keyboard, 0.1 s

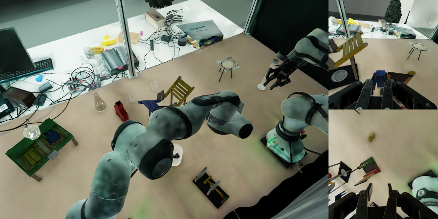R 593 860 812, -41 91 -10, 88 36 -31, 40. L 274 901 721, -15 53 83, 95 -16 27, 22. Camera 1154, 0 80 60, 100 0 0

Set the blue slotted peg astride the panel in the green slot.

L> d6 f3 w3 i1 j1 x21
